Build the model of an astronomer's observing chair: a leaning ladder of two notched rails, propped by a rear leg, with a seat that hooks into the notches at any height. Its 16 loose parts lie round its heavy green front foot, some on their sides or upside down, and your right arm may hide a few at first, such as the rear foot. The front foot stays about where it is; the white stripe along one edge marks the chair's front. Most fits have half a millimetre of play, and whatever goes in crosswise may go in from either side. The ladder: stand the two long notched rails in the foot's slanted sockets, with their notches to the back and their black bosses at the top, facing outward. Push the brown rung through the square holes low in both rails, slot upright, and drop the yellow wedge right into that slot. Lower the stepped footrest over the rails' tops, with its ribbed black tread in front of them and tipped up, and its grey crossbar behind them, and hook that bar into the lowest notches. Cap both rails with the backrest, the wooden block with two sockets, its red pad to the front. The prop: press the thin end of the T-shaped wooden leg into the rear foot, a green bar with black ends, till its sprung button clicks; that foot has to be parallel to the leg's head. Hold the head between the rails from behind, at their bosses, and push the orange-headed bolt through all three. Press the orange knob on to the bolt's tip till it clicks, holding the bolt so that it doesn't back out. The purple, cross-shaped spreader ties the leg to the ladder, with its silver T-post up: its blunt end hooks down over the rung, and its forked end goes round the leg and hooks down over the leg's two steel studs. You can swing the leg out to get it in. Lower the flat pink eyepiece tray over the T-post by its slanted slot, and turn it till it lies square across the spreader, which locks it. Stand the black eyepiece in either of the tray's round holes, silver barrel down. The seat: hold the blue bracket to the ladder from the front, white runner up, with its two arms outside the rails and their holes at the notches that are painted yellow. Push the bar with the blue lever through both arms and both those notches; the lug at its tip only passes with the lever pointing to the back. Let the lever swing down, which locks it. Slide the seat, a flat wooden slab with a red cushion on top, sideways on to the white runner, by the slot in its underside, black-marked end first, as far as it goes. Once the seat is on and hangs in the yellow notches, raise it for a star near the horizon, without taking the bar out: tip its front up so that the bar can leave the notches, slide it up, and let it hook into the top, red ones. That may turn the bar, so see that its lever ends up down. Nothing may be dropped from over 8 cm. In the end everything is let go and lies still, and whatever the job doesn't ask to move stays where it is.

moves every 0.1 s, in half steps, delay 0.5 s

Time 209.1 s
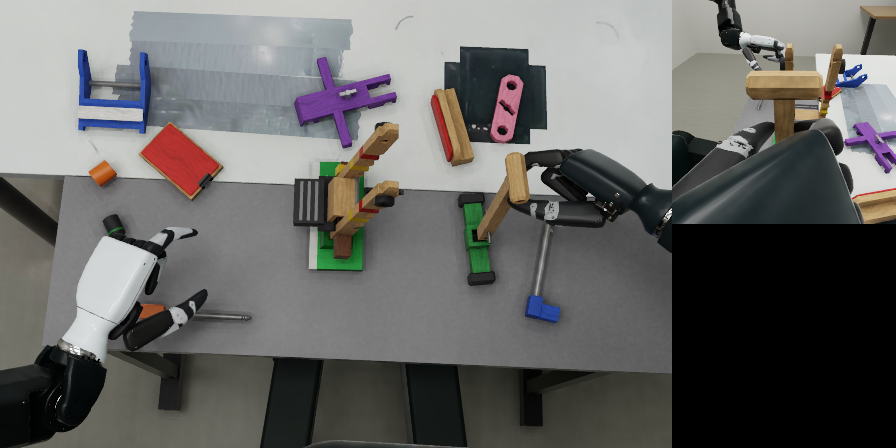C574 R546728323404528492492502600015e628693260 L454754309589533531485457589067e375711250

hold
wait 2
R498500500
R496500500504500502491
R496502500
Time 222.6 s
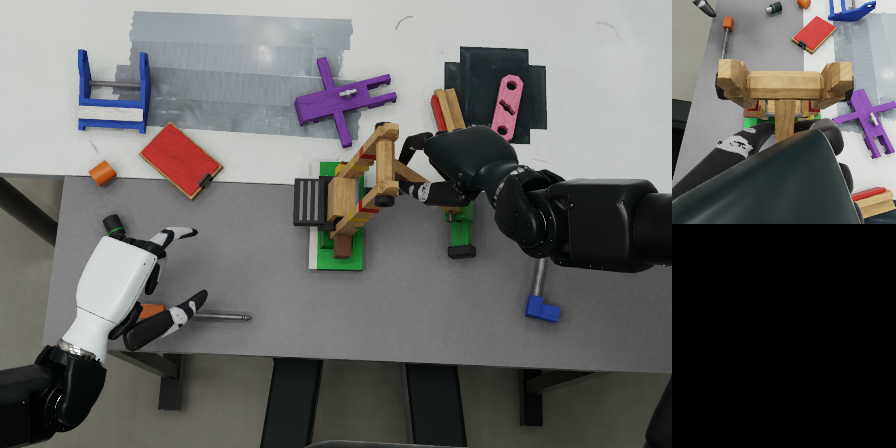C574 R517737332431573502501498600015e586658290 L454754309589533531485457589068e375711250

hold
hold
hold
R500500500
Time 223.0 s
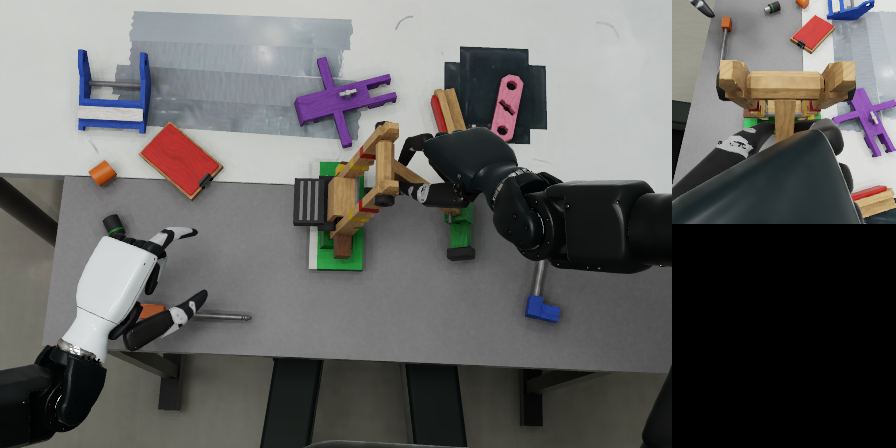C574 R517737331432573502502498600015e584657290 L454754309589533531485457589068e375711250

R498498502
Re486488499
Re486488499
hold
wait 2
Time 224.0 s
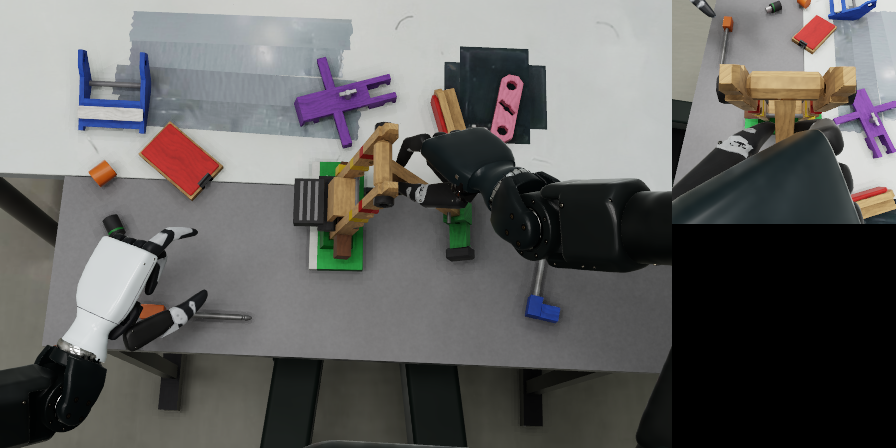C574 R516737331432573502501498600015e581655290 L454754309589533531485457589068e375711250

L398544471470504530500
L388540472464504538500
L386536474462506542500e484420461
L419538480466508538500e493454480
L451544489470506534500
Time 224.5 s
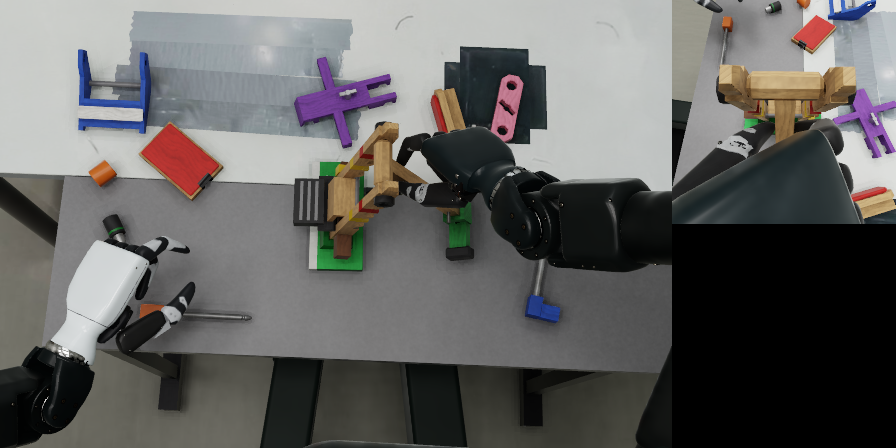C574 R516737331432573502501498600015e581655290 L449758306588539526490462592036e373706247

L500544494481504521500
L532538500492504508500
L534526494496504502500
L518512495
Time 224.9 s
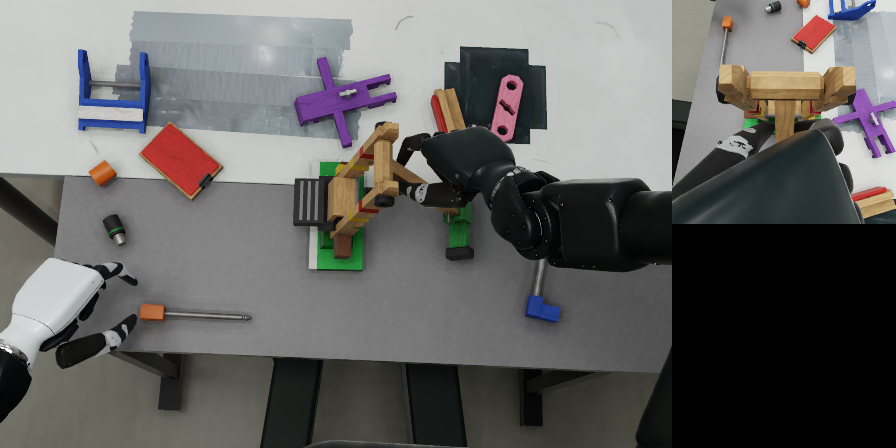C574 R516737331432573502501498600015e581655290 L429768298576565506502488599036e370693242

hold
hold
hold
L502510500
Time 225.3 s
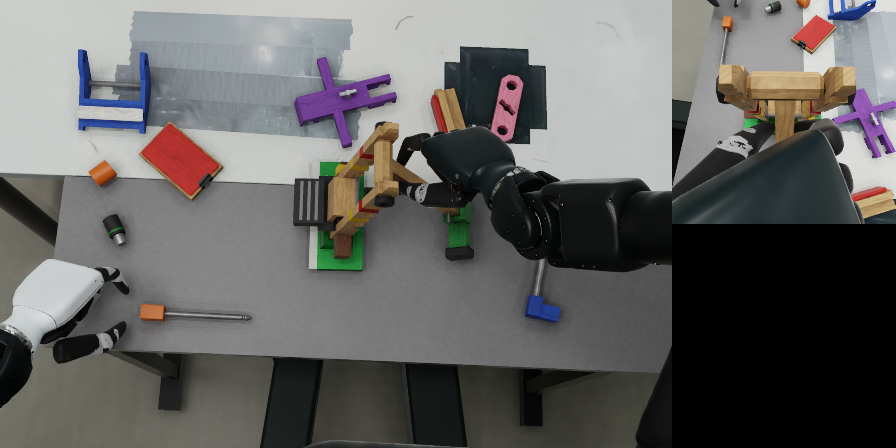C574 R516737331432573502501498600015e581655290 L428776297567575497505500600036e370694244

L508518500
L514520499
L510514499
L508512498
L508512500
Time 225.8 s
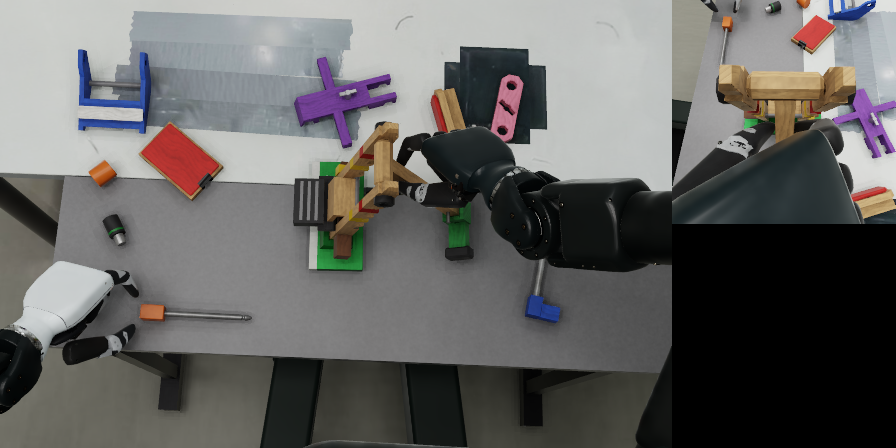C574 R516737331432573502501498600015e581655290 L430777297566575496505501600036e371696245

L510514499
L508512498
L508510498
L506510498
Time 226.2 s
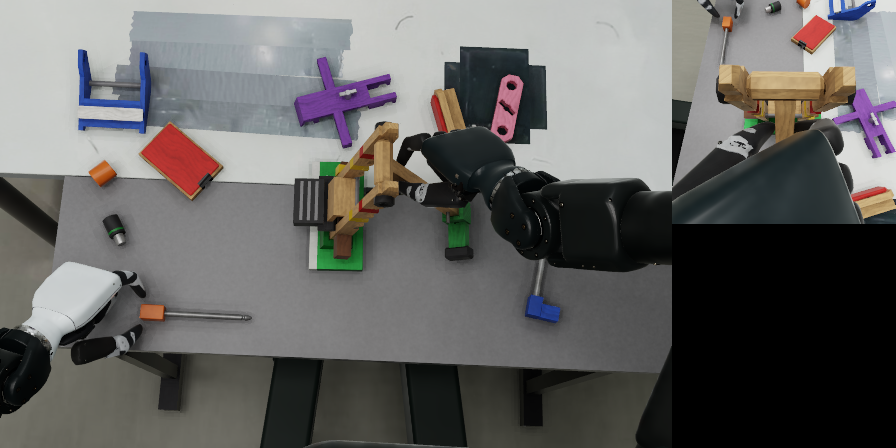C574 R516737331432573502501498600015e581655290 L432779297566575496506500600036e372698246

L504506500
L502504498
hold
hold
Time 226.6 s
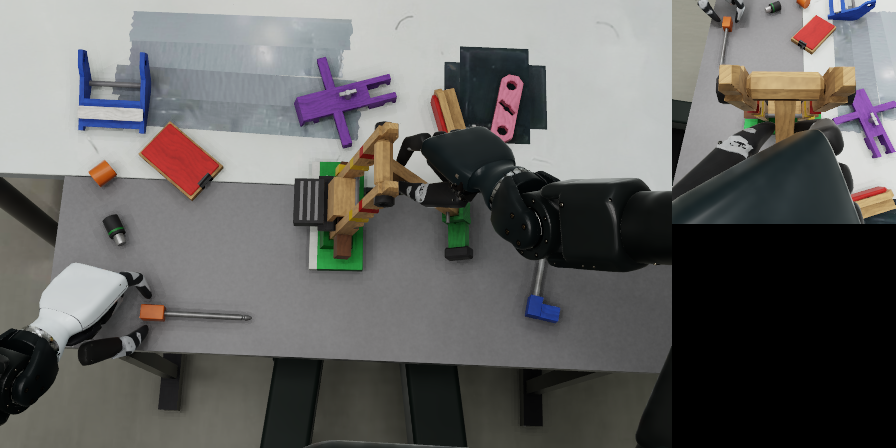C574 R516737331432573502501498600015e581655290 L433781297566575496506500600036e372700247

L500502500500498500465
L500502500500498500465
L502500500500500500486
L500500498500500500486
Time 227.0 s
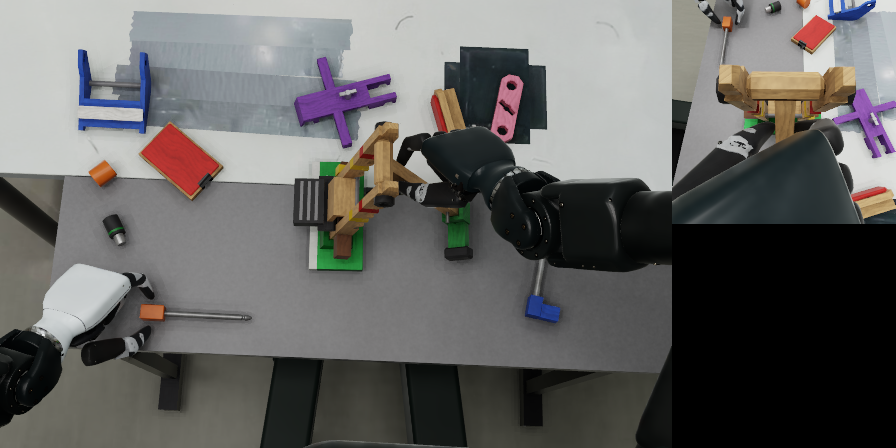C574 R516737331432573502501498600015e581655290 L434782297566575496506500600036e372701248

L500500500500500500486
hold
hold
hold
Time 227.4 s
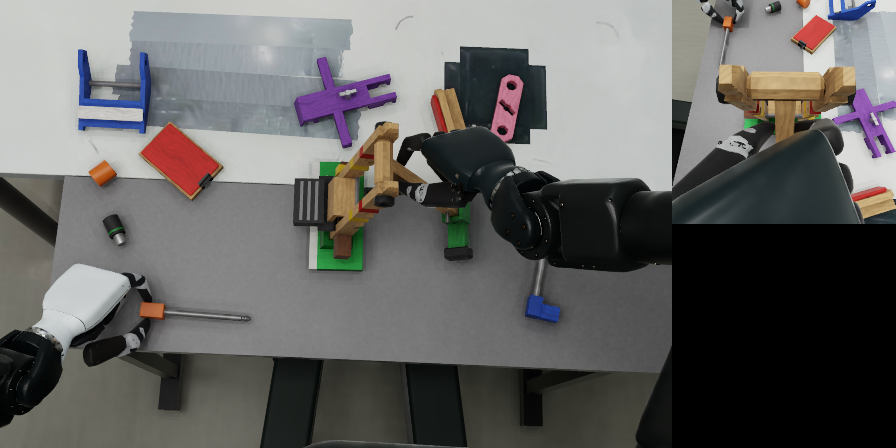C574 R516737331432573502501498600015e581655290 L434782297566575496505500600019e372701248

hold
L500464500496500496490
L500428502494500494490
L516410501475496475490
L534410502458492456490
L552420497453494448490
L562426493451492449490
L573434484449494447490
L581436480449494447490
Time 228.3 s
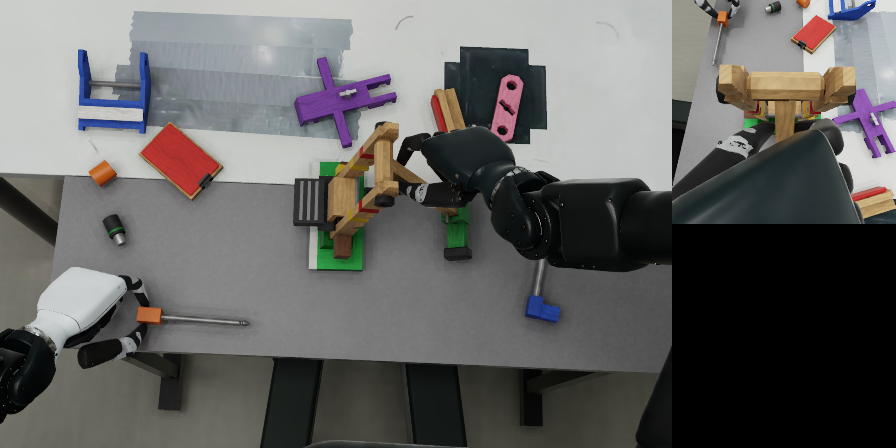C574 R516737331432573502501498600015e581655290 L434776294570571490504510599019e371697247

L585444473445494445490
L588446469445496445490
L590450467445496445490
L590452463443494445490e519576515
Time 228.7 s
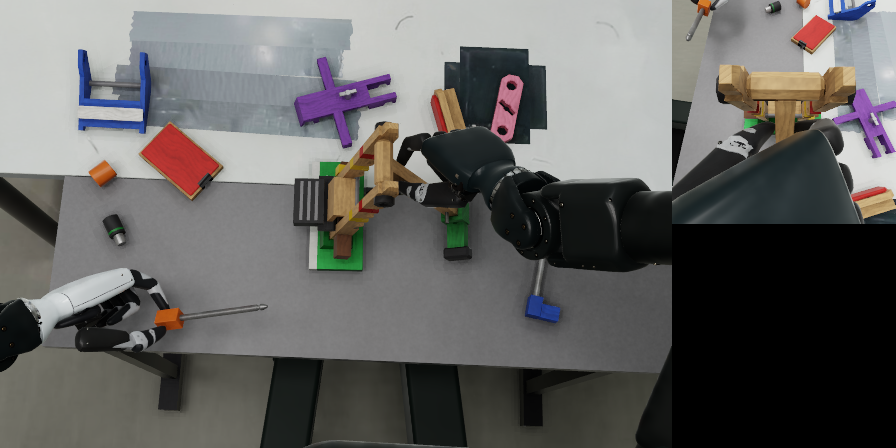C574 R516737331432573502501498600015e581655290 L445762291591533476507546589019e372693247

L592452463441494443490e525588511
L592452461441494441490
L592454463441494441490
L592454469443492441490
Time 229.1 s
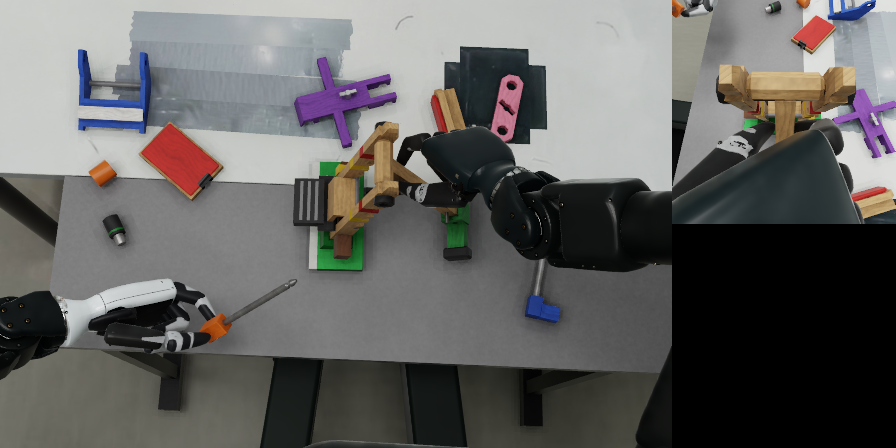C574 R516737331432573502501498600015e581655290 L462750286597486479525572565019e374699252

L591456473443492443490
L587456475441492441490
L581456482441492439490e594640459
L577460486439492439490e609642438
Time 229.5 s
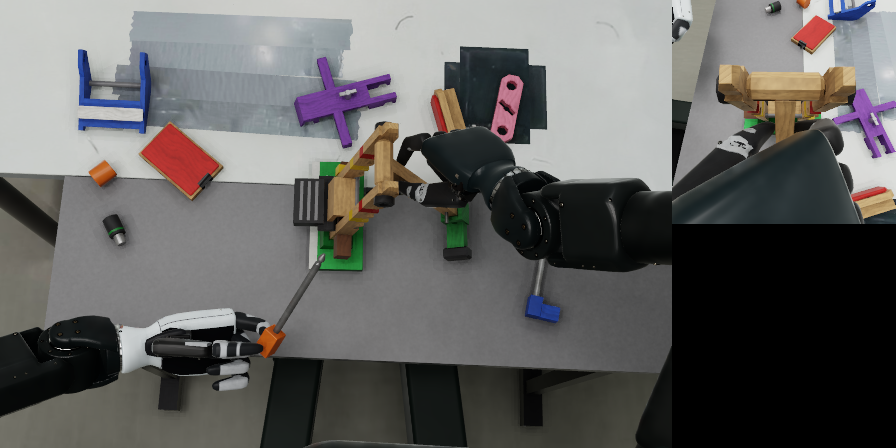C574 R516737331432573502501498600015e581655290 L480741280583445500552578535019e379716255

L562468501443492443490
L551476511449490449490
L530482530466492464490
L516488543479496475490e553536477
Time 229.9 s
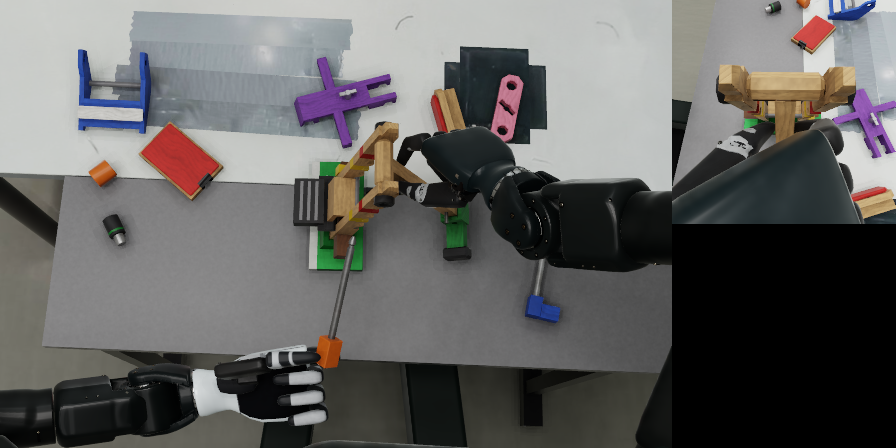C574 R516737331432573502501498600015e581655290 L497733276556424533578562509019e392738254

L504492532491496488490e527518485
L497494516498494496490
L498498504
L498498504
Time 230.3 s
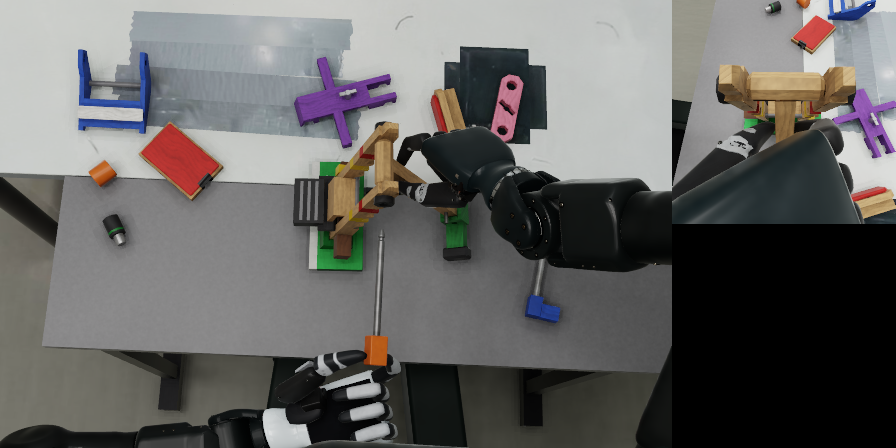C574 R516737331432573502501498600015e581655290 L508728277527428564595531495019e410758245

L496498504
L496498504
L498498502
hold
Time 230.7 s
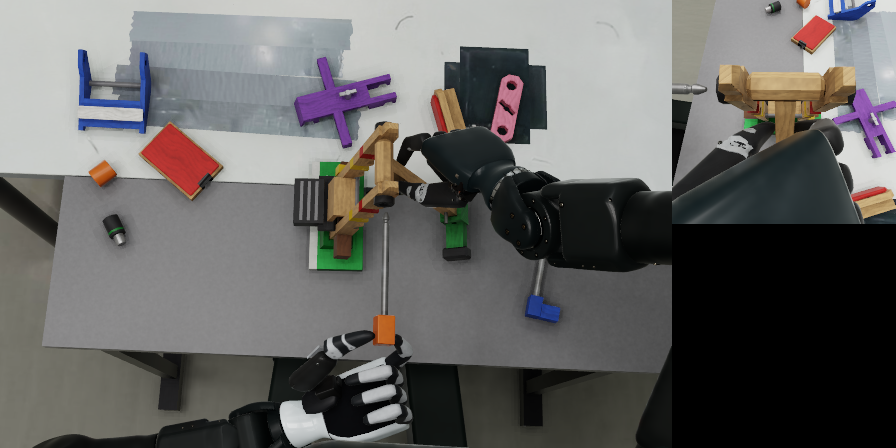C574 R516737331432573502501498600015e581655290 L510727281521431569597524495019e416762243

hold
hold
L500498504
L500498504498498500490
L502500506
L502500506
L502500504
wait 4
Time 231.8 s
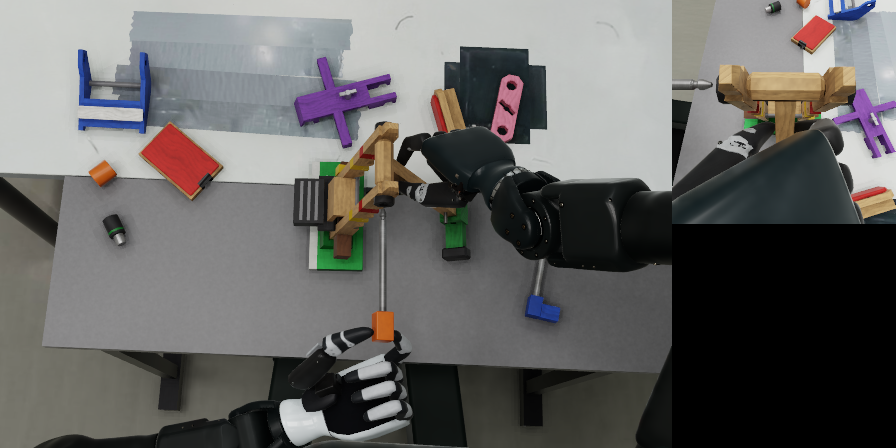C574 R516737331432573502501498600015e581655290 L510727282519431570597524496019e416762243

L502498500
L502494500
L502496502
L500498504
L500500506
L500500508
L498498508
L498496508e504504492
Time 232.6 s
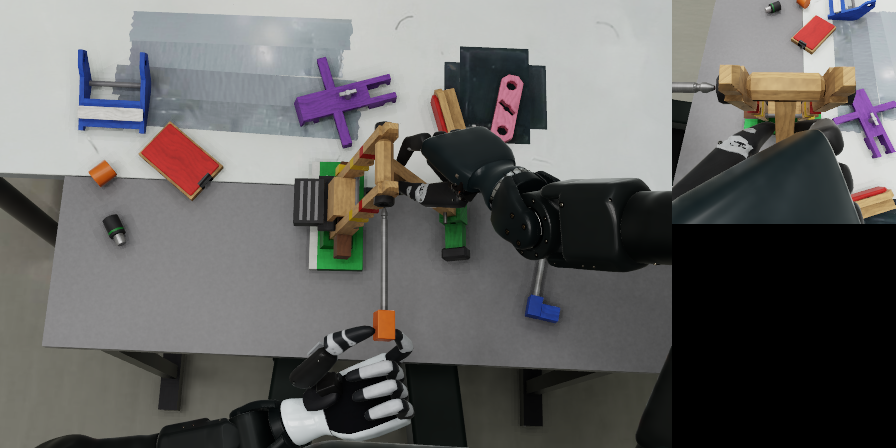C574 R516737331432573502501498600015e581655290 L510727283520431570597524496019e417762243

L498498506e504504492
L498500508
L498500506
L500502506
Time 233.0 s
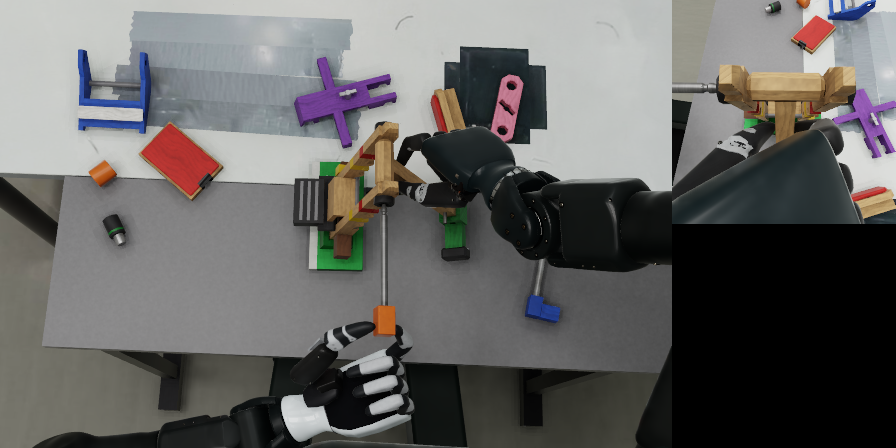C574 R516737331432573502501498600015e581655290 L510727284520432570597524497019e417762244

hold
hold
hold
hold
